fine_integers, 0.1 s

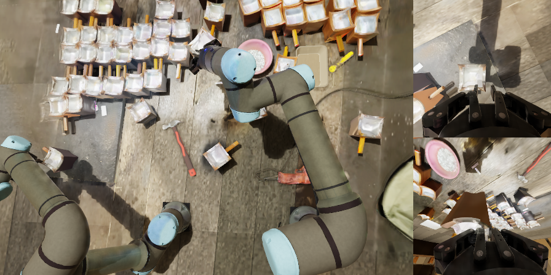R 644 140 395, 45 48 -76, -75 67 -2, 11. L 252 908 197, 1 0 -100, -86 50 -1, 36. Camera 294 0 1180, 8 13 -99, 1 -99 -13
64369,14021,39542,-10134,22395,3501,1081,25248,90801,19745,-15628,27180,-64,3561

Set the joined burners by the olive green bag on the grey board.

60980,27161,36217,-12444,21423,4376,0,25248,90800,19744,-15617,27196,-41,3542
